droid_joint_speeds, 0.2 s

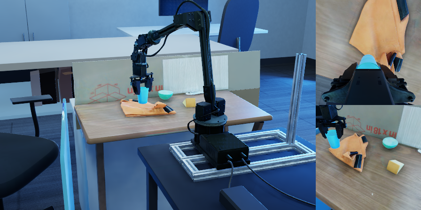R joints 24 11 14 1 66 -2, 291 124 97, -1 -1 -100, 41 -91 0, 42. Camera -905 444 458, 90 -29 -32, -30 -95 0

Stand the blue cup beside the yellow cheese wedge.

[-0.28, -0.13, 0.19, 0.00, -0.05, -0.08, 0.35]
